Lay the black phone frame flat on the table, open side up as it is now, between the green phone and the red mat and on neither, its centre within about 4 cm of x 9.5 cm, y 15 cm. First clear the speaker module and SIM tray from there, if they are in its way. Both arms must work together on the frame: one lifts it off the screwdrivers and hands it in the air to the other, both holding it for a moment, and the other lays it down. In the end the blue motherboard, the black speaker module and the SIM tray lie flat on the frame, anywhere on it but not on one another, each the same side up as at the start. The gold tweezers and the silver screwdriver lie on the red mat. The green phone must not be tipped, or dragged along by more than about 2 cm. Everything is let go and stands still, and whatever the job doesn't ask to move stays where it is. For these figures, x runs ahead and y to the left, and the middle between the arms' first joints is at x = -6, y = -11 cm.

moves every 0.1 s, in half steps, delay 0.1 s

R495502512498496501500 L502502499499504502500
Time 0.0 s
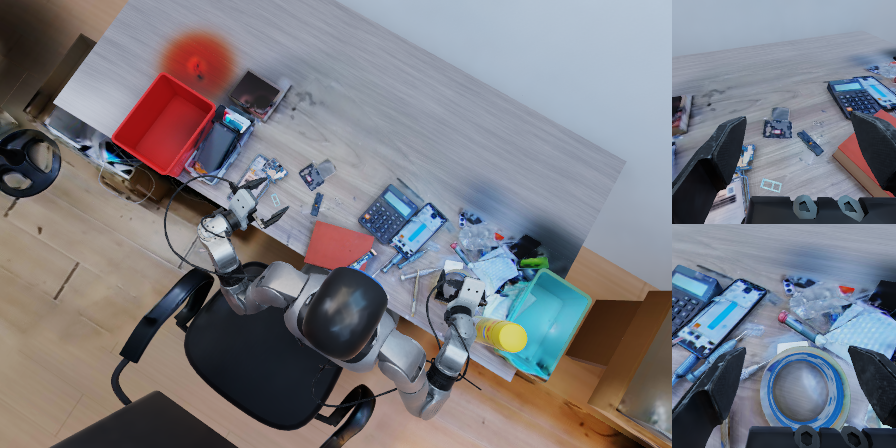C581 R579783263521559578596503472083e552762191 L467762310577528557560498420082e446770248

R489504521496492501500 L502504499499508502500
R486508526492490502500 L504504499497510505500
R488510518492492502500 L502504499499508502500e475478490
R486510518492492502500 L502504499497508505500e470474487
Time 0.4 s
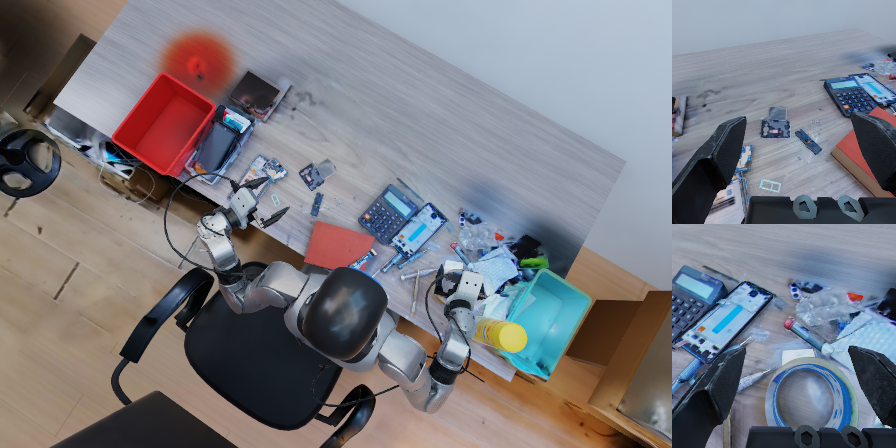C581 R578783267518559579597503476083e554763194 L467763310579530554557498418082e445769248

R487510520492490502500 L508500500498512501500
R484510527492488502500e530492519 L509498502500514500500
R484512525492488502500e530490519 L506500500501512502500
R481512528493488504500 L506500498499512502500e475474498
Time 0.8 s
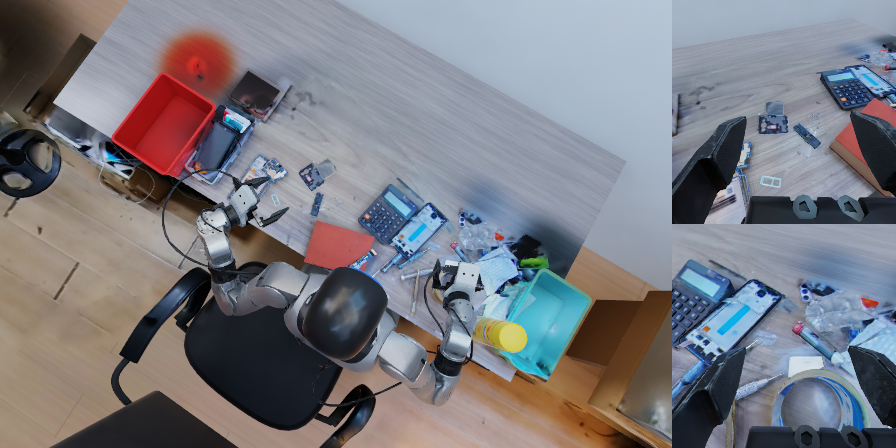C581 R576784271513563577598502482083e558763198 L468764310581533548552497415082e441765247

R481508530494488502500 L504502499499512504500e472470495
R484510527492488502500 L506500500499512502500
R488510516494492502500 L507496502501508498500
R490508517494492502500 L504498501500508500494
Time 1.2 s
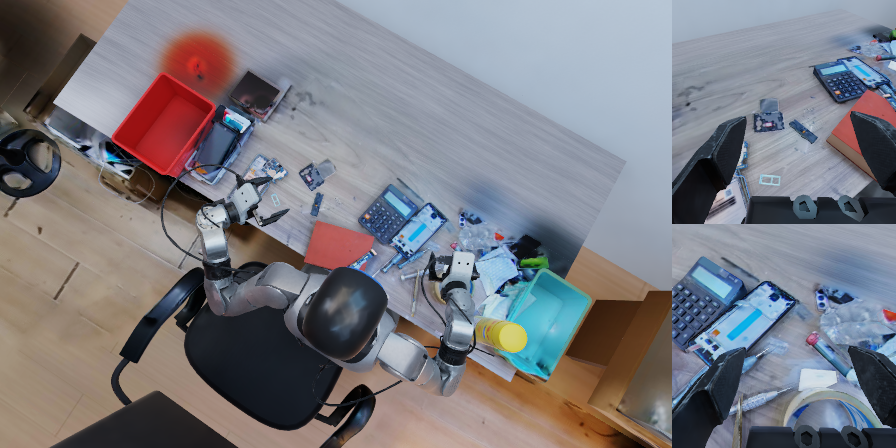C581 R572785277507565576599503489083e562762203 L468765309583537542546497411082e437762247

R487506522494490500500e523490523 L504498499501510502494e482476503
R487506528494490500500e528486528 L504500499501512504500e478472504
R484510527492488500500 L504498501501512502500
R483508529494488502500 L505496503500510500500
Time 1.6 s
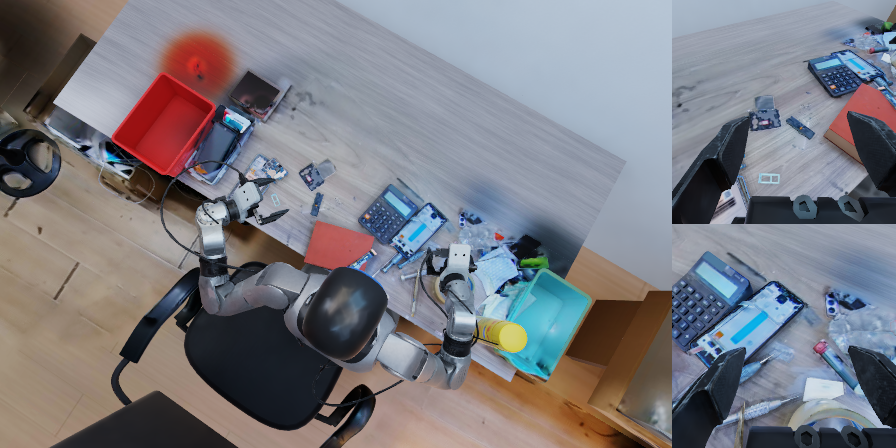C581 R570787281502568574600502495083e566761208 L469766309585539536540497408077e434758248

R485506529494488500500 L504498501501510502500
R487508528492490500500 L504498501501512502500e484478510
R491506521494492500500 L502498501501508502500e483474507
R491508521494492500500 L502496501501508502500
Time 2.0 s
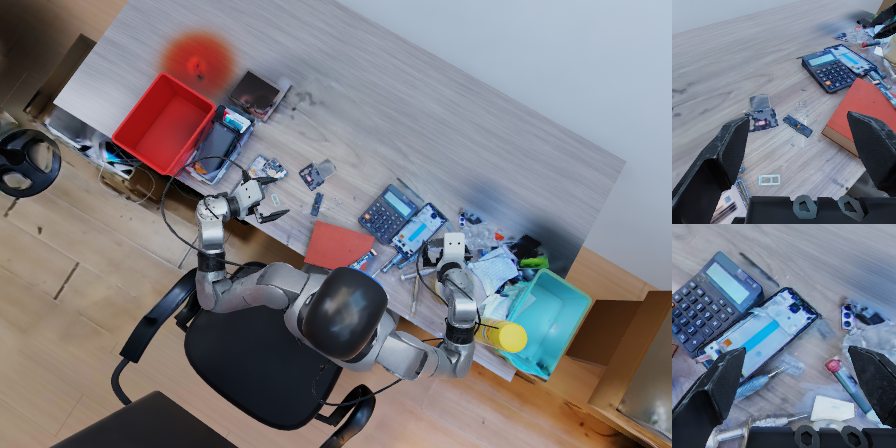C581 R567788286497570571600502502083e568760213 L470767309586542530535497406077e433756250

R490506523496492499500 L503496503502508499500
R491504529495490497500 L503496503501512502500
R489506530493490498500e517482533 L502498501501512504500
R492504531493490498500e517480535 L502500501501510504500e487474512
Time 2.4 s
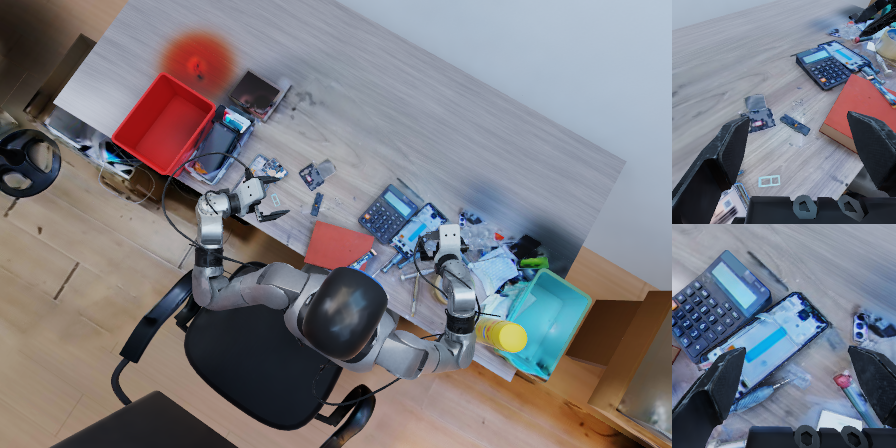C581 R565789290493572569600502507083e570759218 L470768309587543524529496404077e431754252

R487504530494488500500 L501500502502510506500e487472512
R485504531496488501500 L503496503501510502500
R490502523498492501500 L503494505502508499500
R495502526497492497500 L503496503502510501495
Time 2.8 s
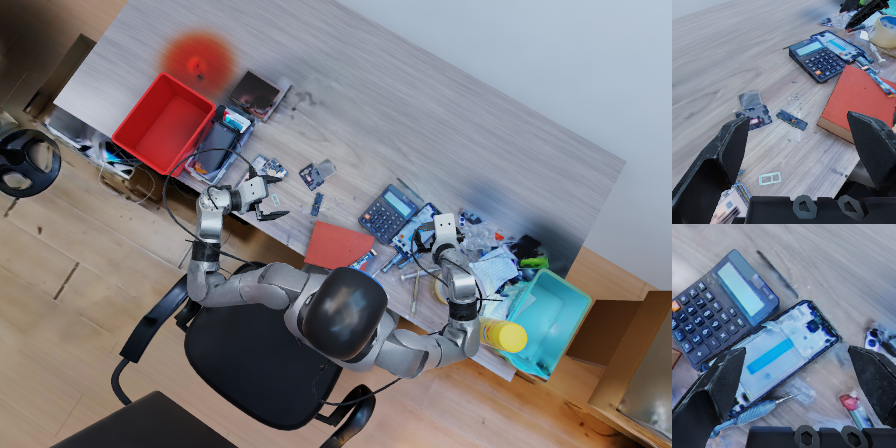C581 R562791295488575565599503515083e572756225 L471769309587547518522496403077e429750255

R494500531495488497500 L503498503503512503495e492478517
R491498536495484495500 L503500503502514506500e491472521
R490502534495484495500 L503498503501514504500
R490502534495484495500 L505496505503514503500
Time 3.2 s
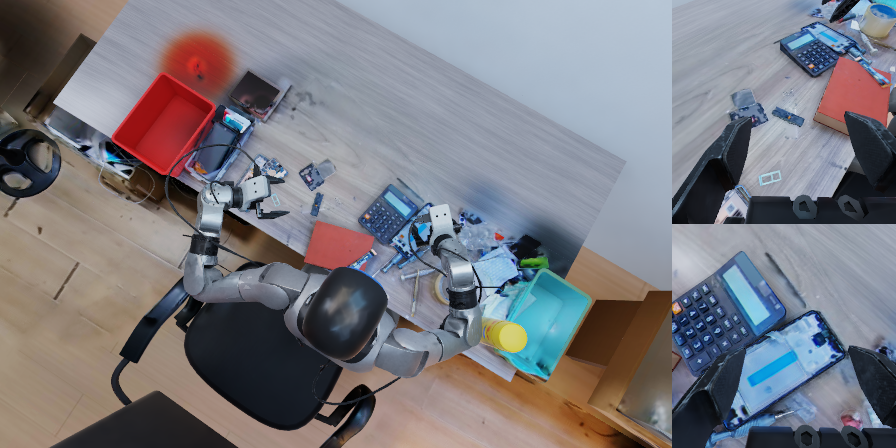C581 R560792299484578561597502522083e573754230 L471770309586550510515496401073e428747257

R496500524497490497500 L503496505502510501500
R500496516493482496500 L505502505502518508500
R501494512488470495500 L505508505502530514500e500466546
R505492511487462491500 L507512504505538517495e502460555
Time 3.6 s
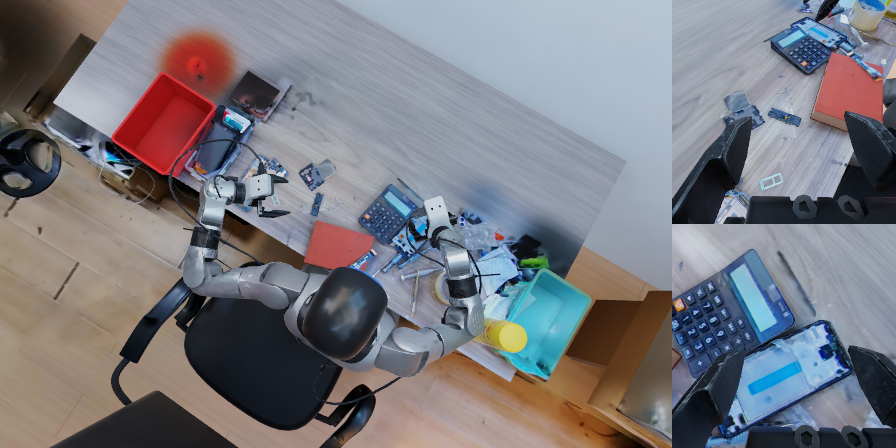C581 R558793301479581555594502533083e573750235 L473771309585553501504495400073e428745262

R509498504485460490500 L507514502504538515495
R509496504484458488500 L511510503505536511495
R509494504486458487500 L509512504504538515500
R511496503488460485500 L507516502505538517500e520468553
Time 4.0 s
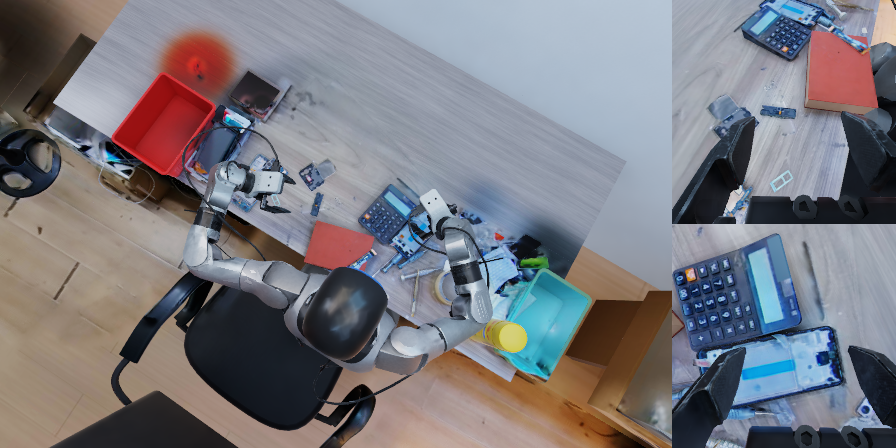C581 R558793301470587540583503556083e575742241 L475774309577562482480496402067e430740272

R509494504488460485500 L505518503507538517500e522468552
R508492508490458484500 L509516502508538514495
R510492508492458484500 L511514503507538513495
R510490508493458481500 L504520501508540516495
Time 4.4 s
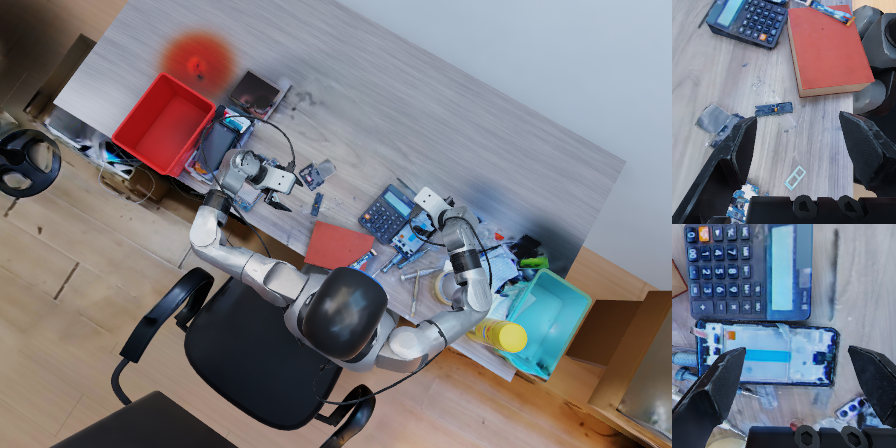C581 R558794300469592524566503575083e573738247 L477777309564569467456497410063e434737281

R511488510493460481500 L502520501511540518500
R511488510495460481500 L500522500511538518500
R513488509497460480500 L501522502511538518500
R515488510497458480500 L501522502512538515495
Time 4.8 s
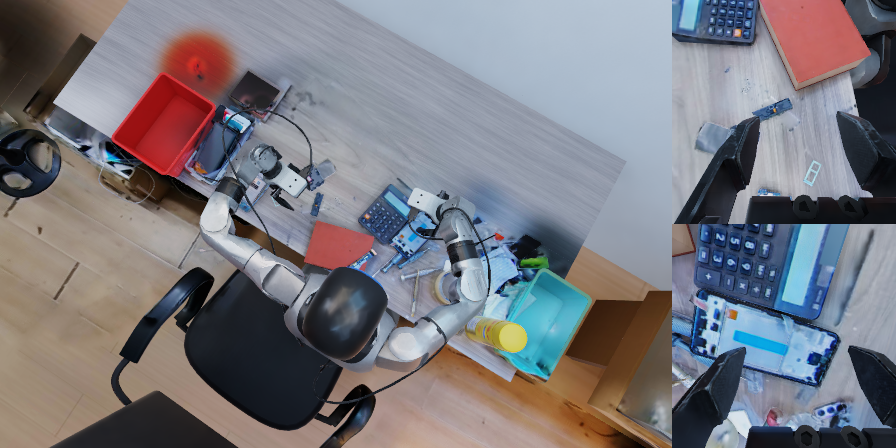C581 R559794299473596510544503590083e571736251 L480780309547577457434498425060e439736288

R513488511499458480500 L499522502514538515495
R516490512501458479500 L501522502514538513495
R520490511501458479500 L503518505516540512500
R519490516503456481500 L504518507517540510500
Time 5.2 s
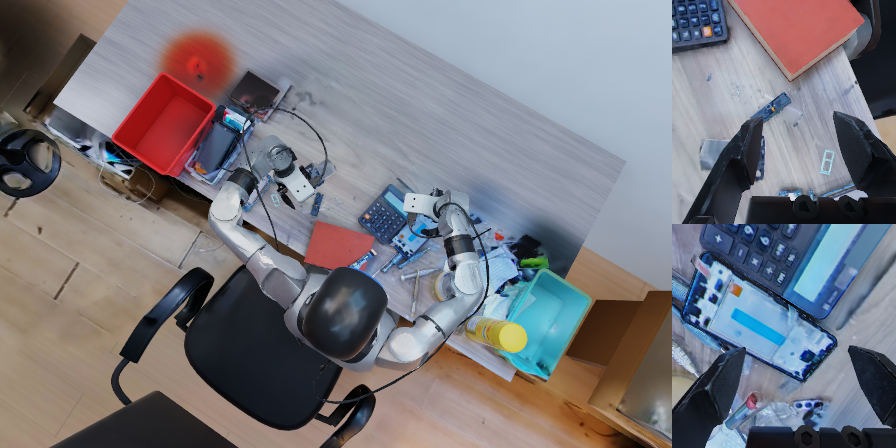C581 R560795298481598501519503598083e568735254 L481783309529584454417498444054e444735293

R521490515503458481500 L504518507519538509500
R523490515505458480500 L509514510520538507495
R520490513505458480500 L512510513522540505495
R516488514505472486500 L509502512516526500500
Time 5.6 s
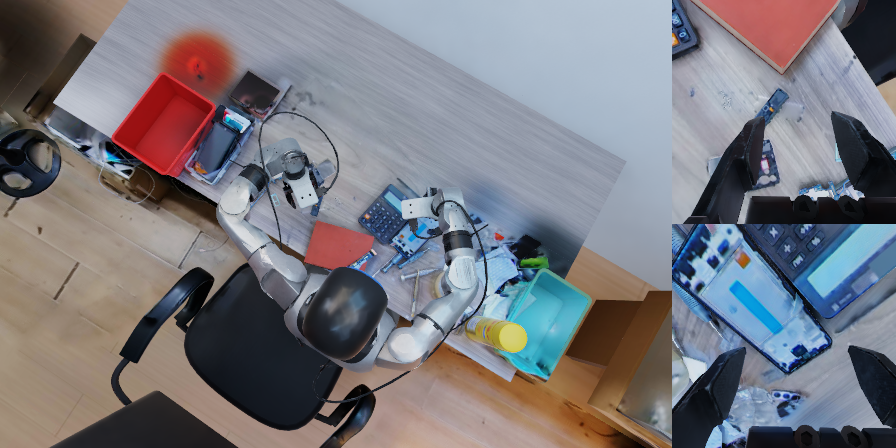C581 R563796298491600497493503600083e566735257 L482787309513589456406496465050e448736296

R514488515507474488500 L507502513516524500500
R517488516509472487500 L512502513516526498500
R515488517509474487500 L514502513516526498500e516484512
R517488516507476488500 L514500515515524496490e516480512
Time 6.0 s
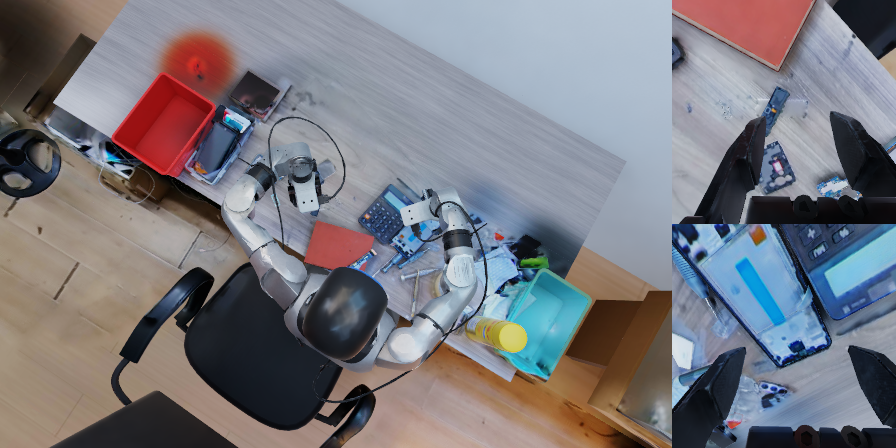C581 R564797299497600496474503597083e565735257 L483790309505592461402497482049e450737297

R515488517509476487500 L507504511514522498490
R515486517509474487500 L508508506512522499495
R512484515508482490500 L511500511512518497500
R512484515508484492500 L514496513514516496500
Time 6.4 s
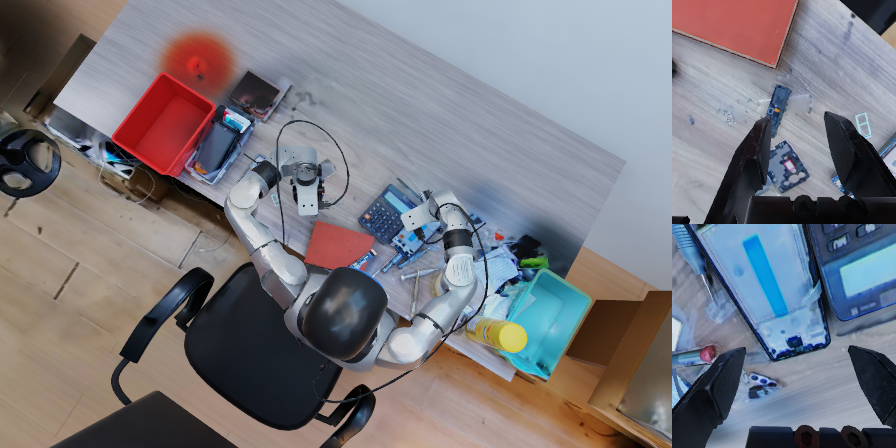C581 R566798299502600498460502592083e565734257 L484792309499594466400497496040e452735299

R514486515508484492500 L514496513513518494500e510484508
R514486515510480489500 L516498514515520494500e510482508
R515486517510480489500 L512500513514520496500
R512484515508486492500 L506500509508512498500
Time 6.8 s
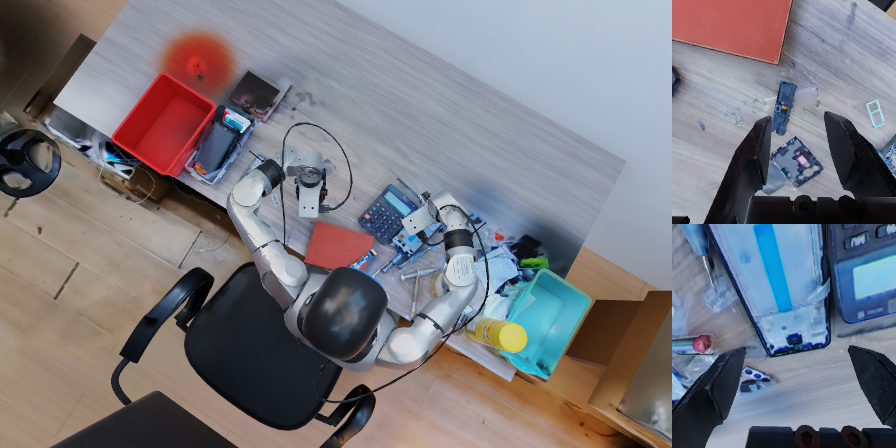C581 R567799299506600501449502586083e566734257 L485793310496596472400498509040e454734300

R512484515508486492500 L511496511509514496500
R511484518510484491500 L516496512511516493500
R515486517510480491500 L516498514514520492500
R515486517510480491500 L519496516514520492500
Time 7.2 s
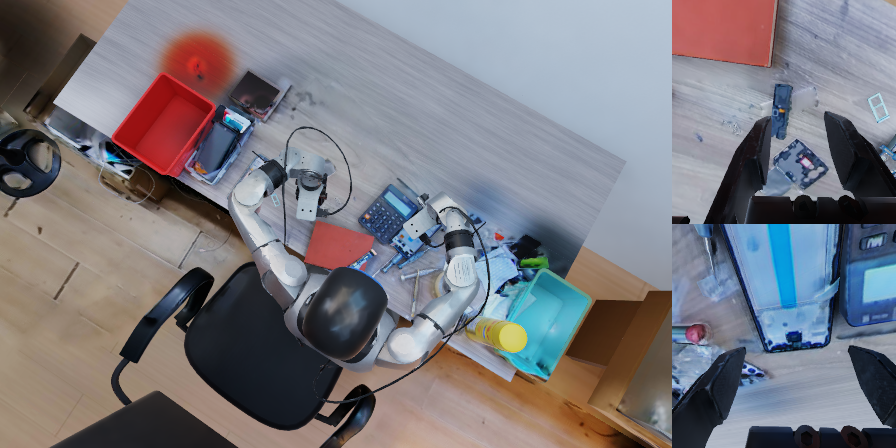C581 R568799300508600504441502581083e566733257 L485794310494597475401498517040e454734300

R515486517510480491500 L519496516514518492500
R515484517512482491500 L518498514513518493500
R512482515510488491500 L516494512511512493500e507488504
R508482516507496494500 L514492513507506494500e505488505
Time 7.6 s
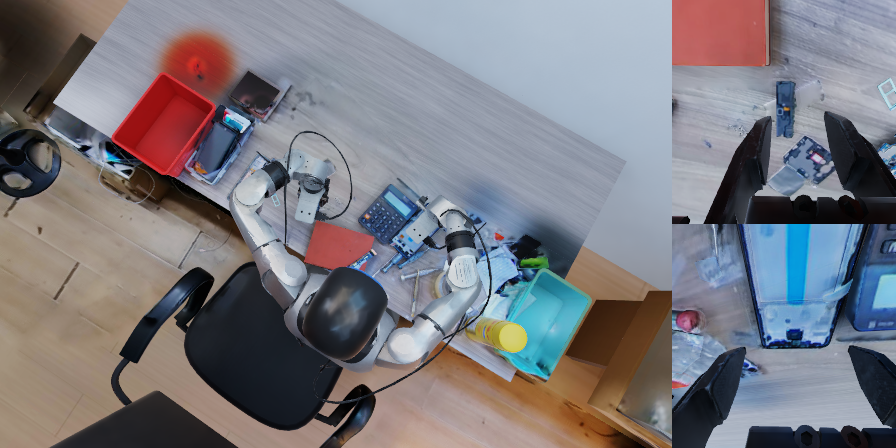C581 R569800300510599508432501573083e567733256 L486795310494598481404499528040e455735301

R508482516505500497500 L509490512505500497500
R508482516505502497500 L507492511
R508482516507502496500 L509490512
R508482516507502496500 L509490512505498495500
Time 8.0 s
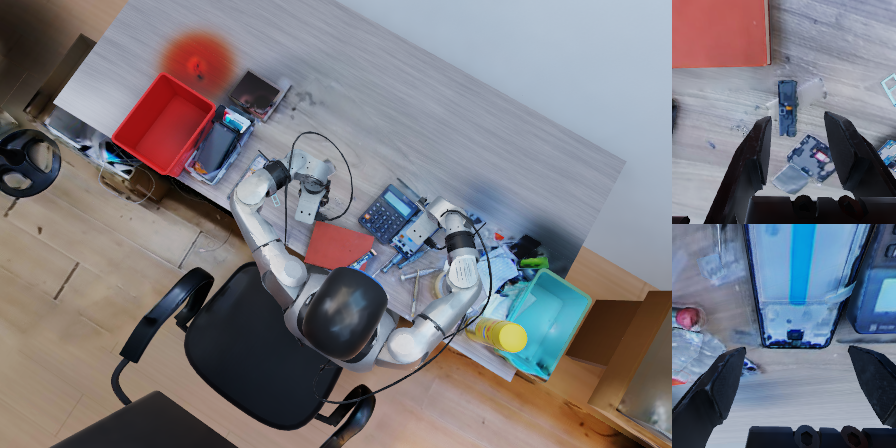C581 R569799300511599508430502572083e567733256 L487795310494598482405499530040e455734301

R507486513 L507492511
R506492507 L506494509
R503494505 L505496505
R501496502
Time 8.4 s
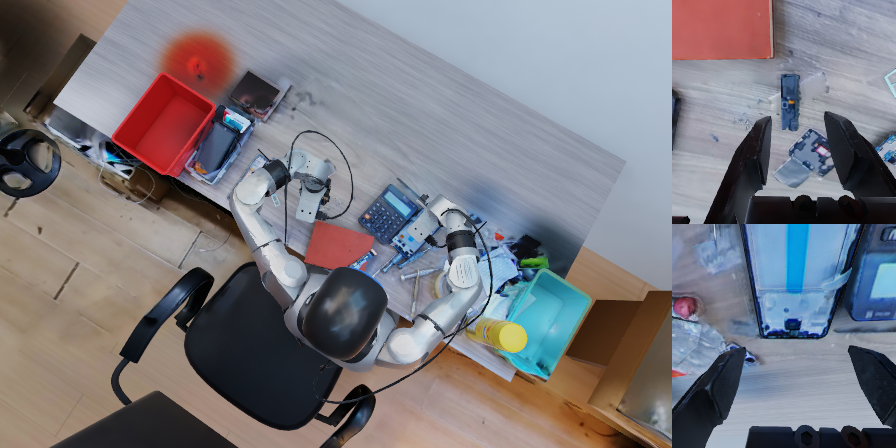C581 R570798302512599510431501572083e567732256 L488794311495598483404501529040e455733301

hold
hold
hold
Re491474513
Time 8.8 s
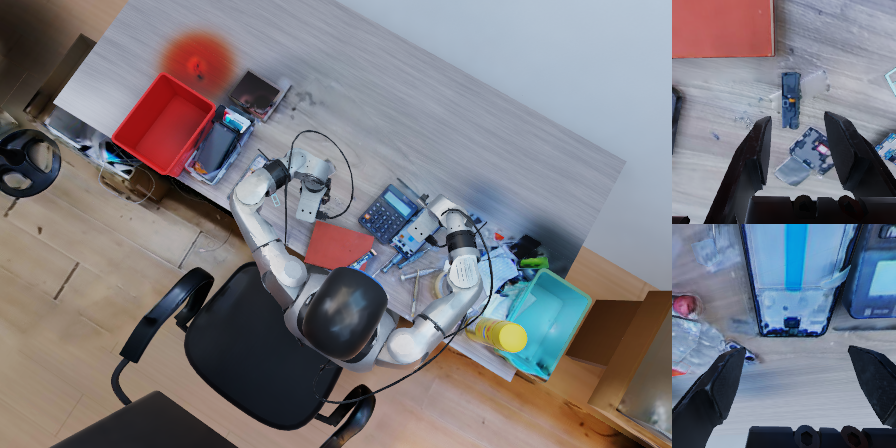C581 R570797302512599511431501572083e566730257 L488794312496599483404501529040e455733301

Re478452525
R500508494e463446533
R505516486494504502500
R513506493
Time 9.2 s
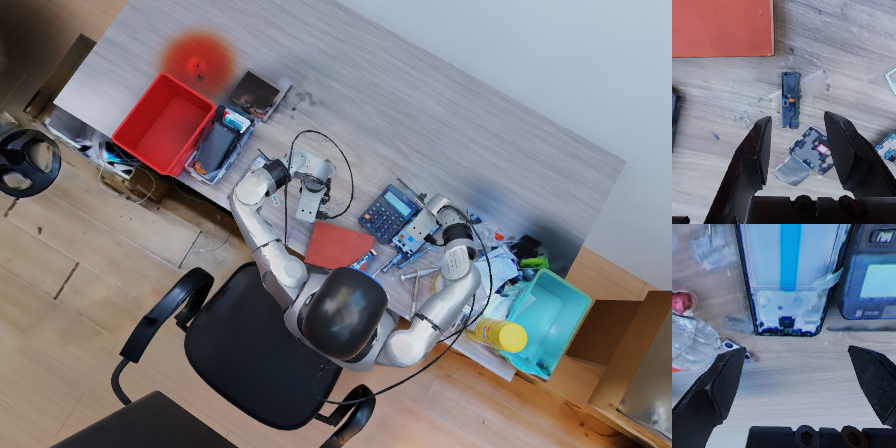C581 R569798302513599510429502571083e564725260 L488794312496599484404501529040e455733301

R509490510506504500500
R500488515506500500500
R497488513
R500492508
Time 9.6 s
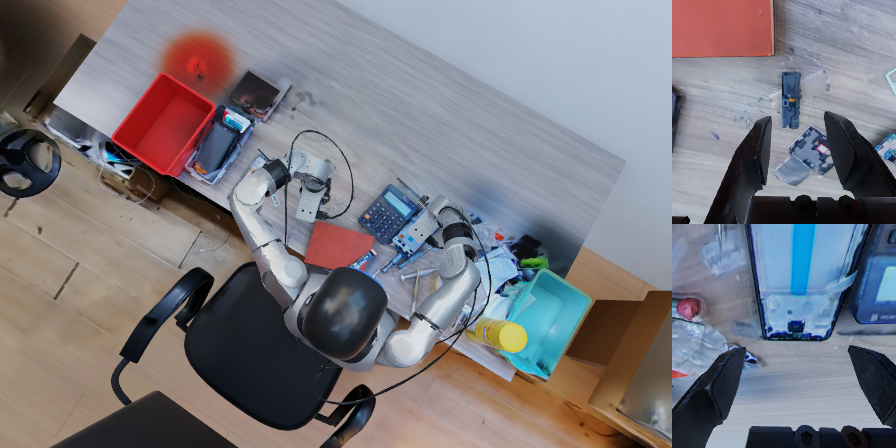C581 R570798301513599510430502572083e563724260 L488794312496599484404501529040e455733301

R501496504
hold
hold
hold
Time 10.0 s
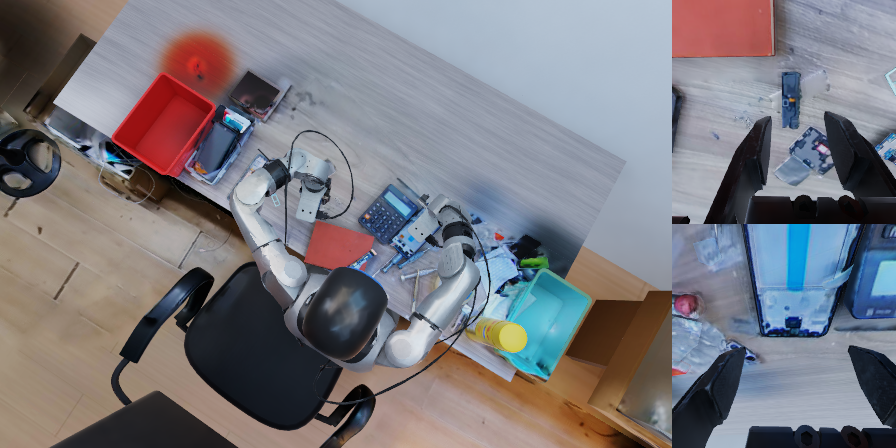C581 R570797302513599510431501572083e562723261 L488794312496599484404501529040e455733301

hold
L501512502
L503524503
L503528503
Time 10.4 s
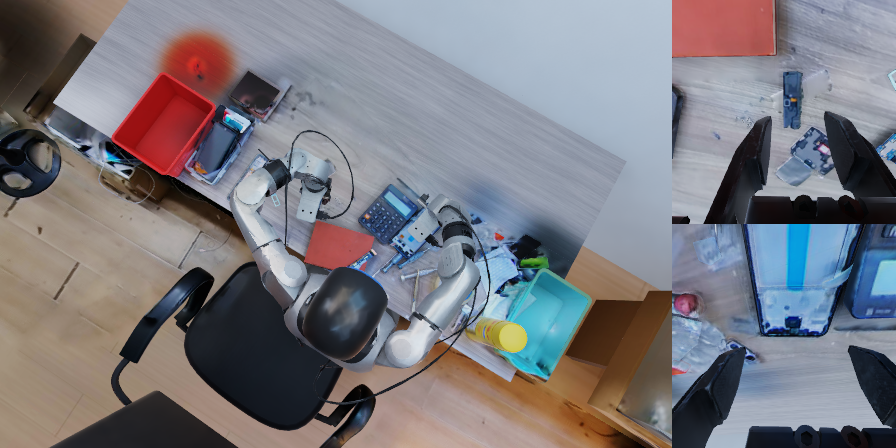C581 R570797302513599510430501572083e562723261 L489796312497599483404501529040e456734301

L501530502
L500530500
L499530498
L499526498
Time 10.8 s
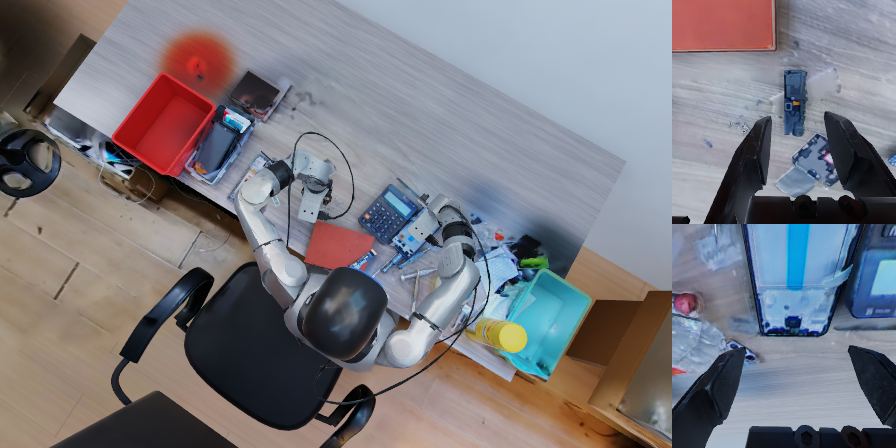C581 R570797302513599510430501572083e562723261 L489800312496599484404501529040e457736301

L498522501
L498520501
L498520499
L497516497
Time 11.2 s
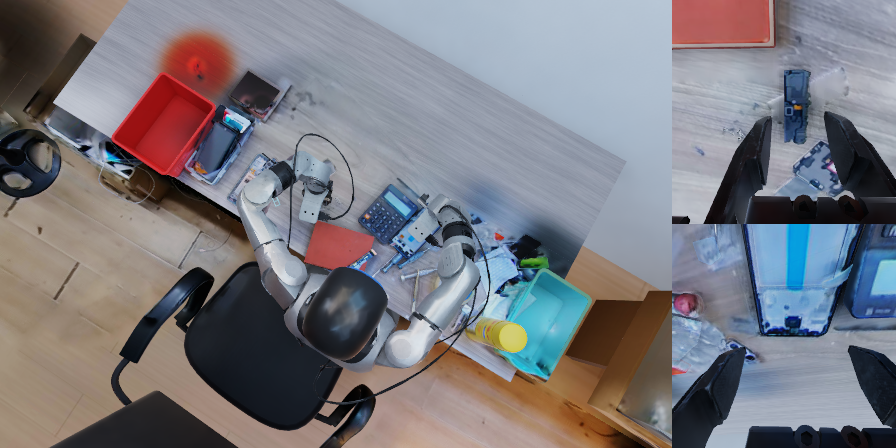C581 R570797302513599510430501572083e562723261 L489804312496599484404501529040e458738302

L497508497
L499506496
L498506494
L498506494
L498506494499502502474
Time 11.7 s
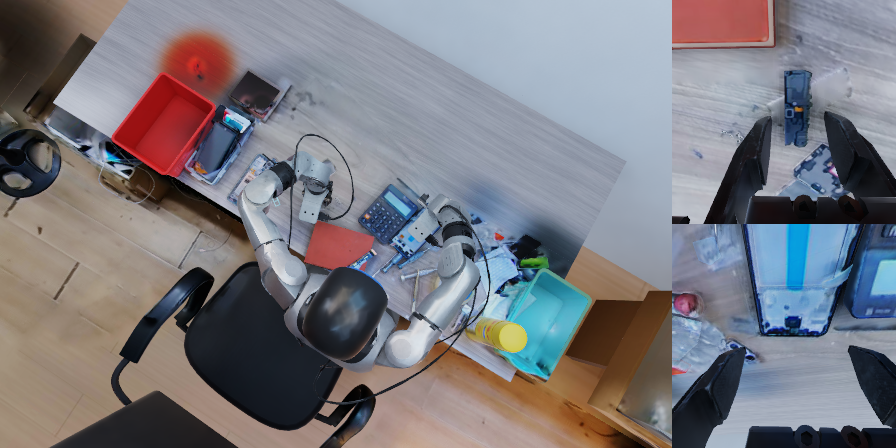C581 R570797302513599510430501572083e562723261 L489805312497599484404502529040e459739302

L499506496499500502474
L498506494497500503486
L498506492496500501492
L497506495496500501492
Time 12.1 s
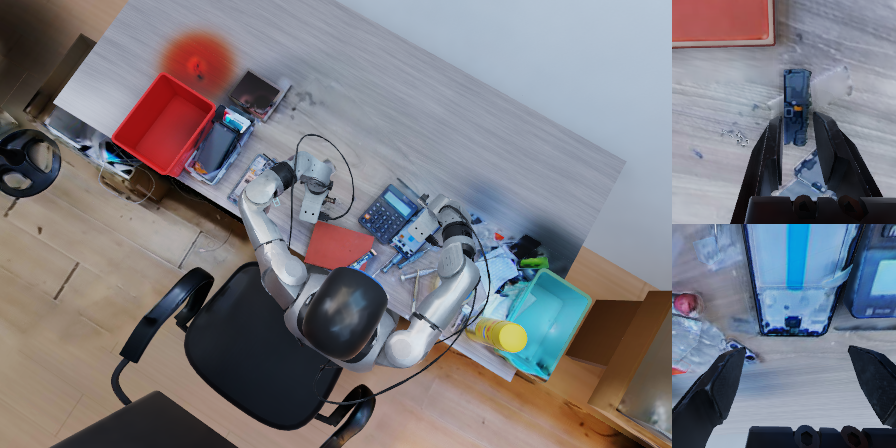C581 R570797302513599510430501572083e562723261 L489805313496599484405501530022e459739302

L497506495499500502492
L497498495
L497492495
L497480495
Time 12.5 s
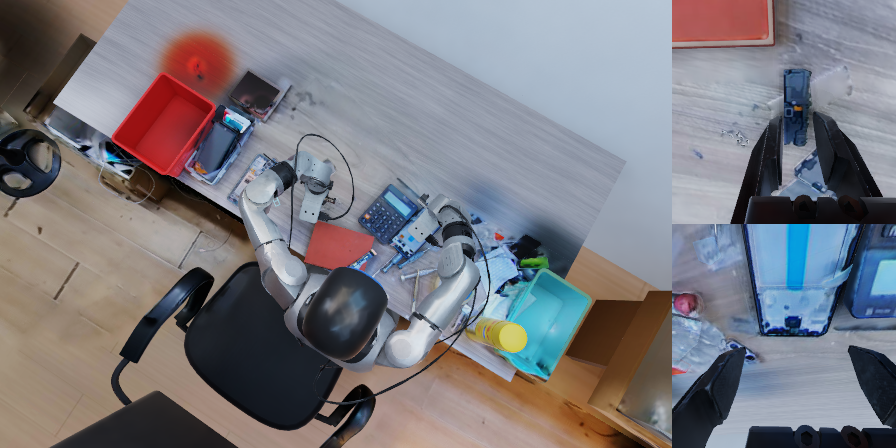C581 R570797302513599510430501572083e562723261 L489805313496599484405501530022e459739302

L498470494
L503472495
L503476495
L501478496
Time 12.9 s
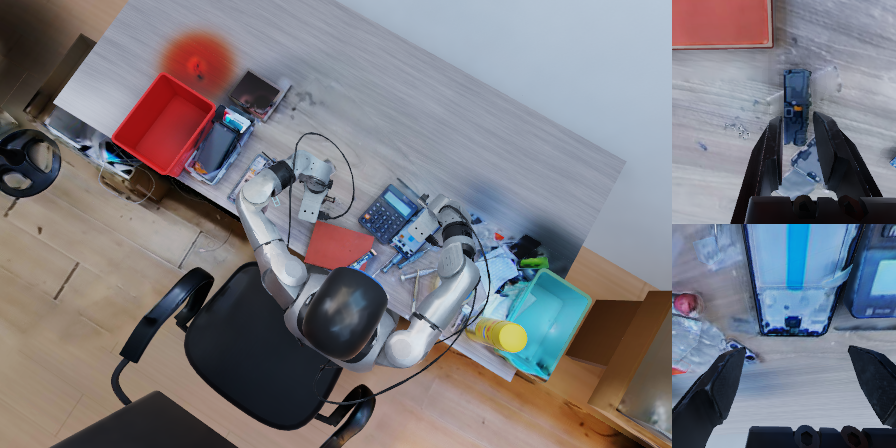C581 R570797302513599510430501572083e562723261 L489801313495599484404500529022e458737302

L501484496
L501492496
L501496496
L501496498
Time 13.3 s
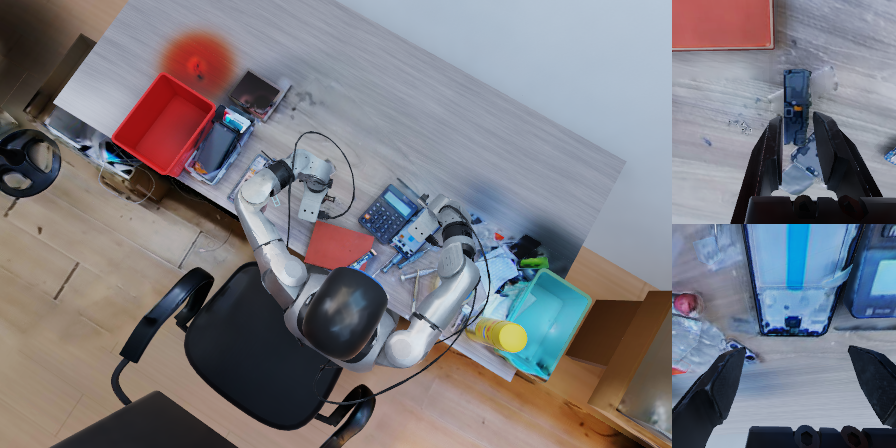C581 R570797302513599510430501572083e562723261 L489799313495599484404500529022e457736302

L501496498
L501496498
L501496498
hold
hold
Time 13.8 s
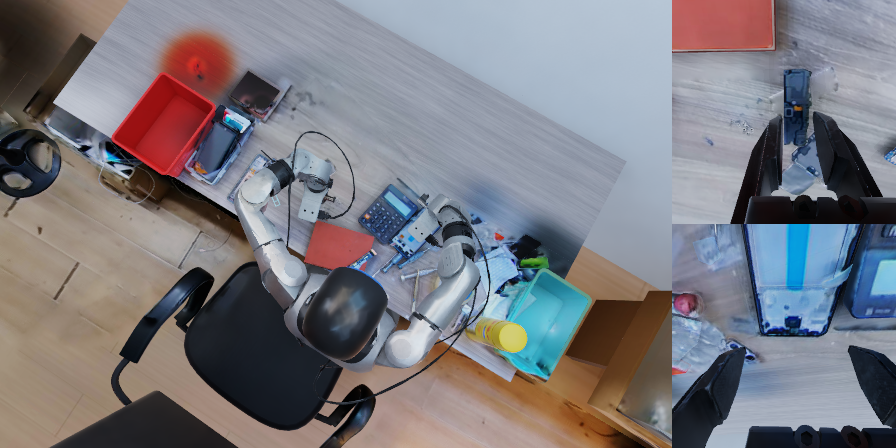C581 R570797302513599510430501572083e562723261 L489798312495599484404500529022e457736302

hold
hold
R502512499 L502500499500494500490
R504524499 L502500501500490500490
R506528498500502500500 L505502503499488498490
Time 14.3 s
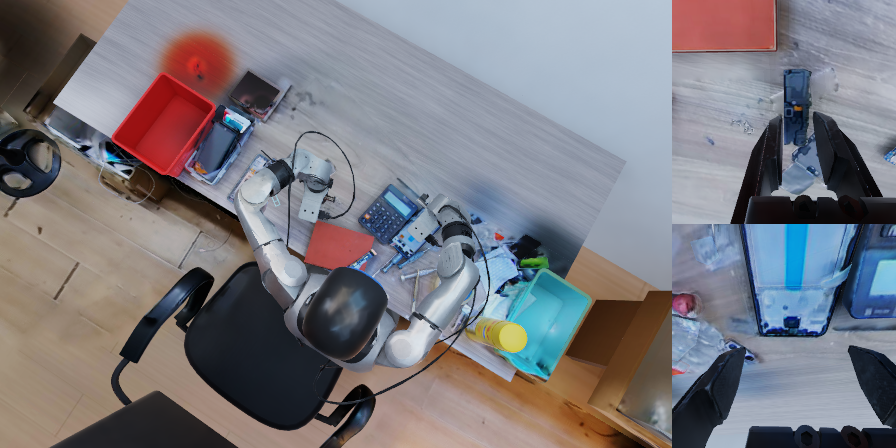C581 R570798302512599511431501572083e562724261 L489798312496599483404500528022e457736302

R507530496 L505502503500484500490
R505532497 L507502504500478500490
R506534498 L509502504500472500490
R508526498 L507502502498478501490
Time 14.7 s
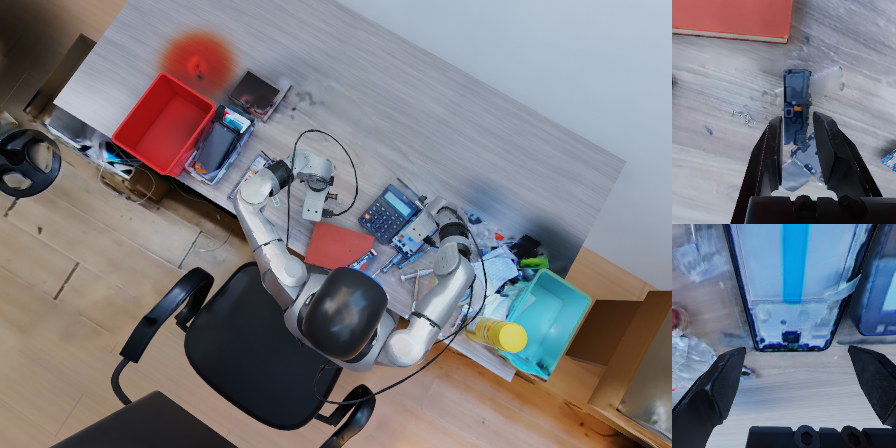C581 R569804302511599511431500573083e561729262 L490798313498599483401501516022e457736301

R508520498 L509502504498472501490
R507518496 L512502507500464500490
R505514497 L517502508500456500490
R507508496 L517502510500454500490
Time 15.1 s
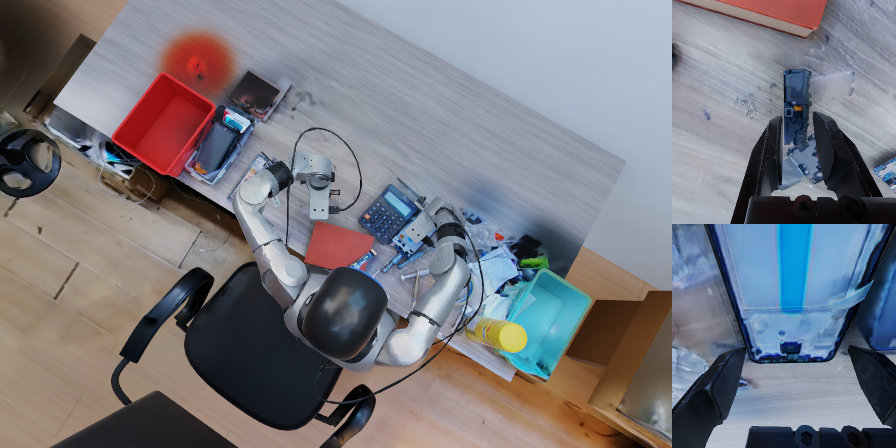C581 R570807302512599511431500573083e560732262 L492798314500599483400500500022e456736301

R505508495 L519500509500452500490
R504506493 L520500511499452498490
R504506493498500499475 L520500511499454498490
R502508493498500499475 L520500511502454499490
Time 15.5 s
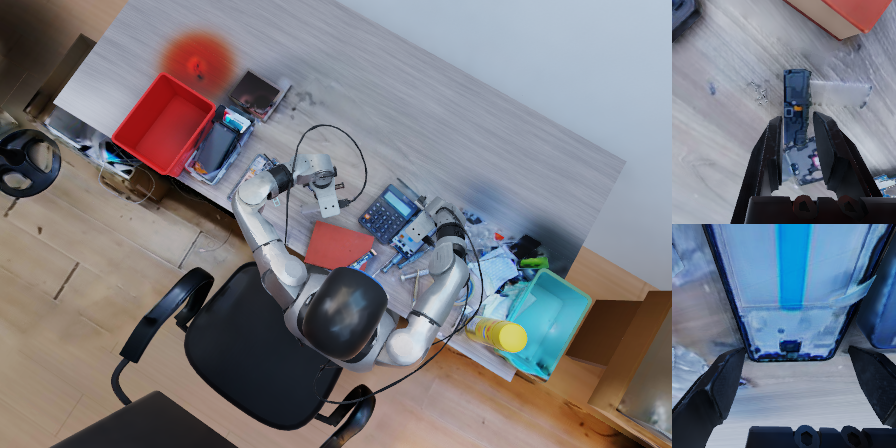C581 R570807303512599512431500573078e559732262 L494799315504599483404500472022e456736301

R502506493498500499485 L520500511502454499490
R502506493498500499485 L521500511501454498490
R500496494498500501485 L521500511499454498490
R500484494 L521498511499454498490
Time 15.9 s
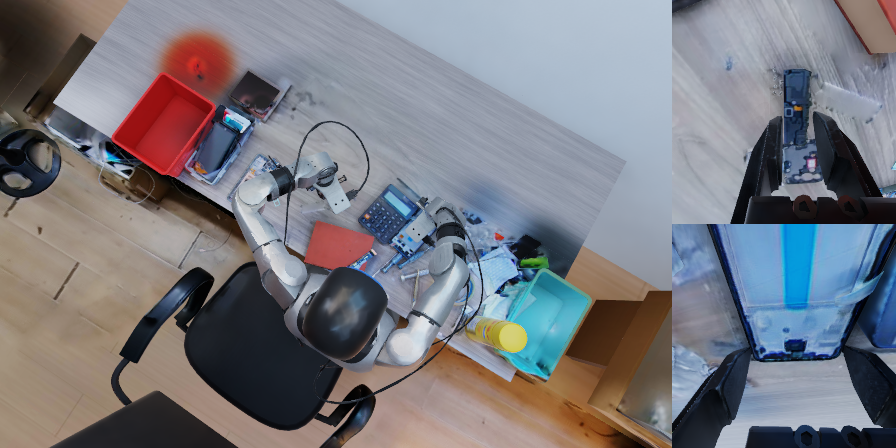C581 R570807303512599512431500573073e560732262 L497799317508599486415499447022e456736301

R500472494 L517498510502462499490
R501464502 L515498509502470499490
R499462504 L512500507502476499490
R495464505 L512498507501478498490e502514499
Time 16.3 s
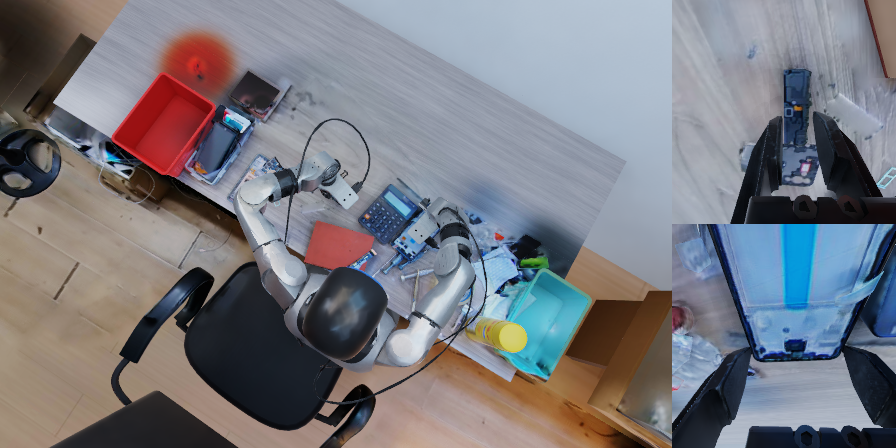C581 R571802301513599510431502572073e562727261 L499799318511599488430499429022e457737301

R495470505 L510498508501484498490e501514498
R493472506 L513496511503478497490
R493472506 L514494515506472498490
R495474505 L513498511504472499490
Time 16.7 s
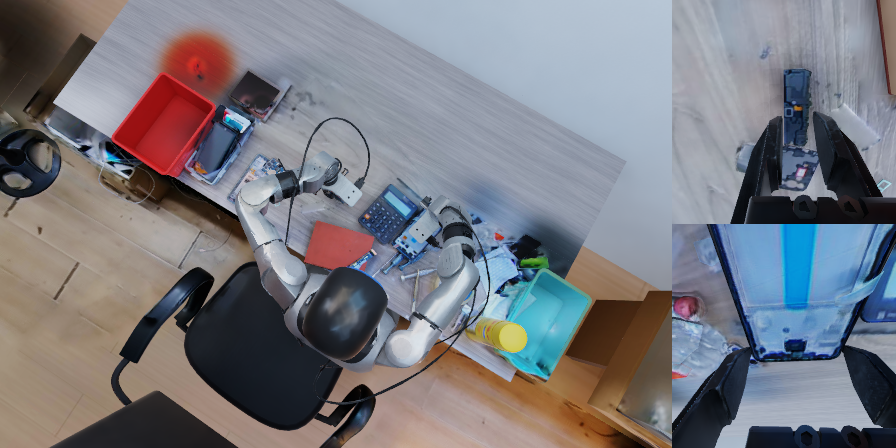C581 R571798301513599510431502572073e562724261 L501799319513599490440499420022e458739301

R495482505 L517498510502468499490
R495488505 L518498512502462499490
R496490507 L518498514502456499490
R496490507 L519496516504458499490
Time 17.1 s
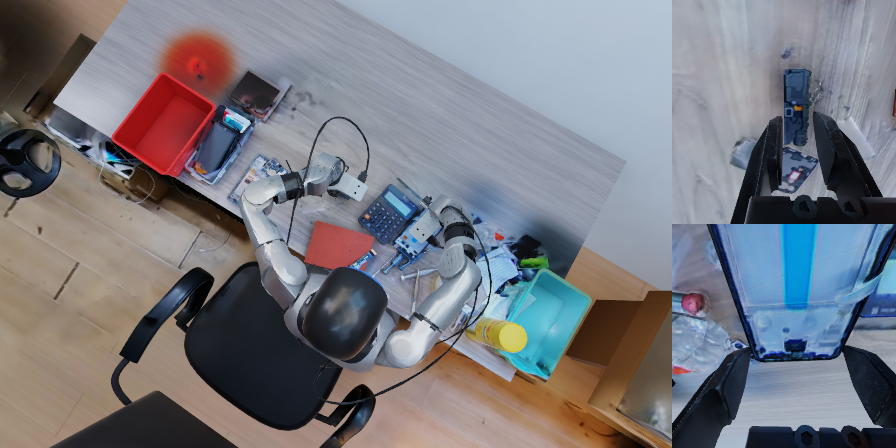C581 R571797301513599510431502572073e563723261 L503800319514599492456499410022e460740302

R496490507 L514494513504470499490
R496490507 L509498512504478499490
R497494505 L511502510504482499490
R499496504 L511506510503484497490
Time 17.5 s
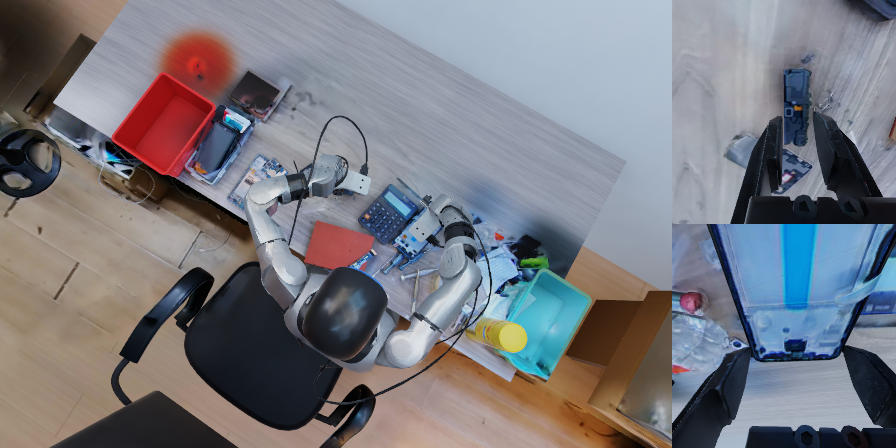C581 R571796301512599510431501572073e563722261 L505800320515599495472499404022e462742302

L507506511504484499490
L507504511504486499490
L506506507502490499490
L504508507502494499490
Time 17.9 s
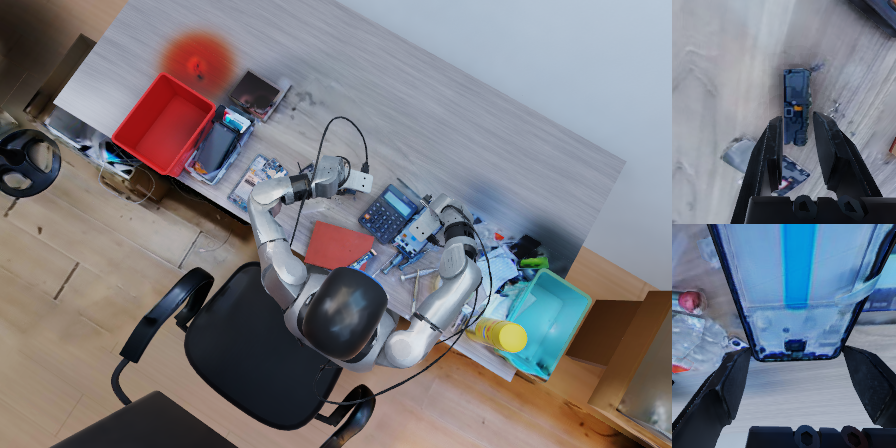C581 R571796302512599511431500573073e563722261 L506801321515599496480499402022e463743302

L503508505
L504508507
L503508505
L506508507504498499490
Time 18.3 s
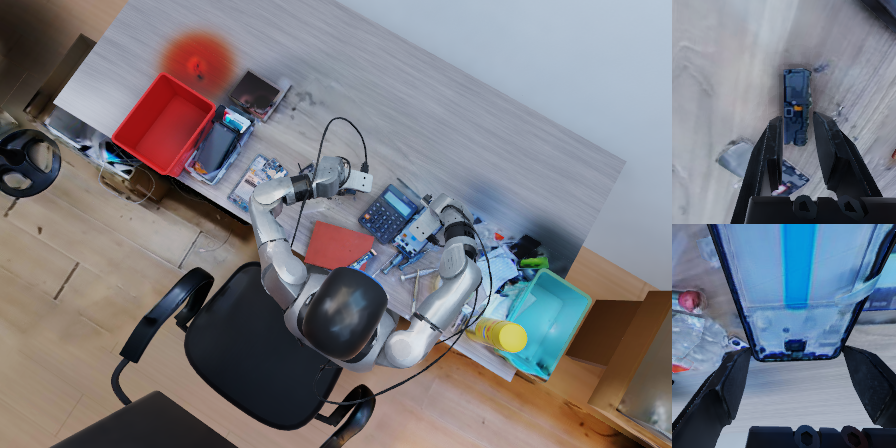C581 R571796302512599511431500573073e563722261 L506803321515599496482499402022e464745302

L503510505
L503506505
L502502508
L503500505
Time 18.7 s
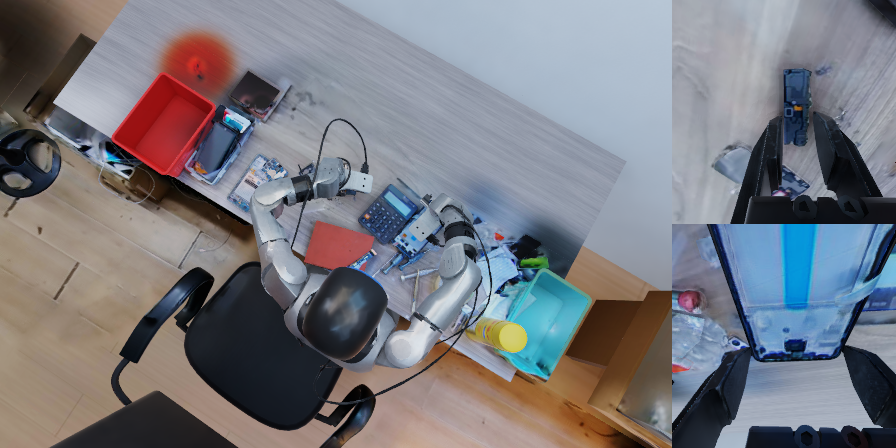C581 R571796302512599511431500573073e563722261 L506804321515599496483499401022e464745302

L503500505
L503500505
L503500505
hold
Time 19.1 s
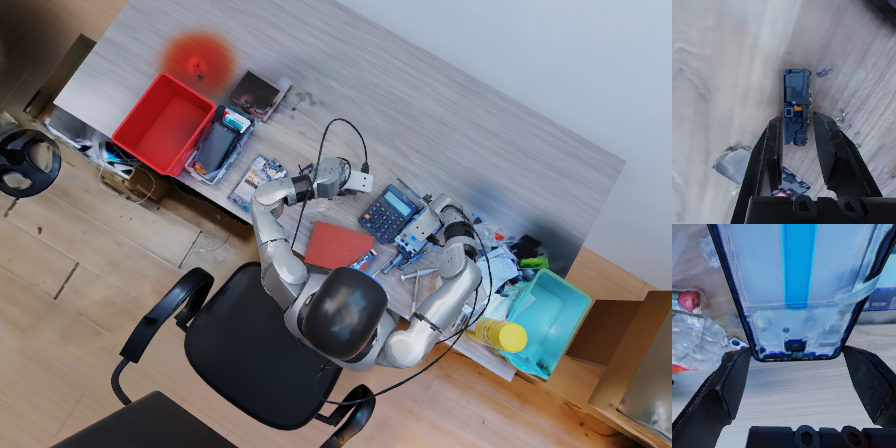C581 R571796302512599511431500573073e563722261 L506804321515599497483499401022e464746302

hold
hold
hold
hold
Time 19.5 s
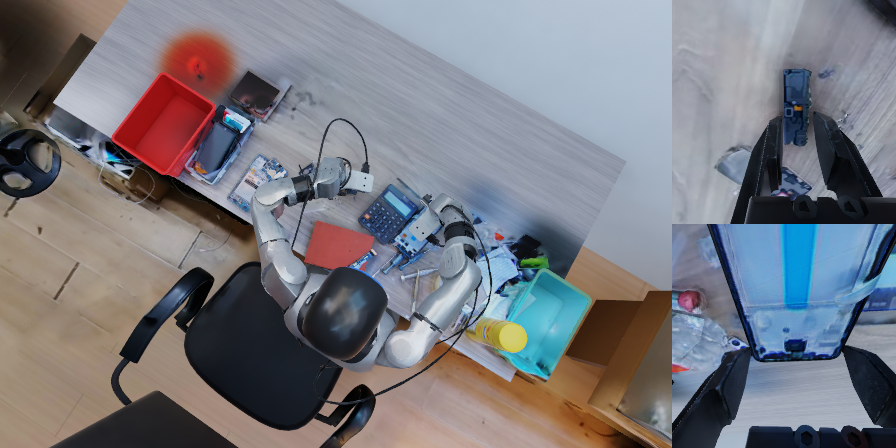C581 R571796302512599511431500573073e563722261 L506804321516599497483500401022e465746302

hold
R494496500499506498490 L498500501500500500514
R487492499501512498490 L500500500500500500513
R479488499501522498490 L500500500500500500509
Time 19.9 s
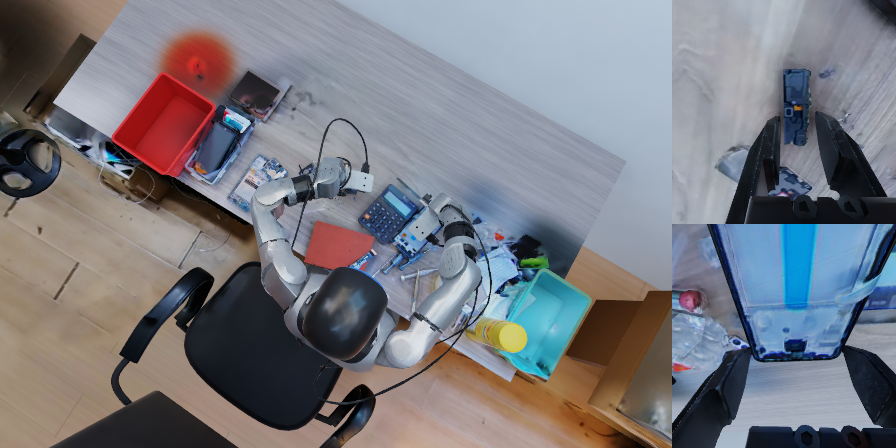C581 R570795302513599511433501574073e562721261 L506804321516599497483500401029e465746302

R475486498502528499490
R475486498502530499490
R470490498502532499490 L499488498499500498500
R470494498501534498490 L499476496499498496500
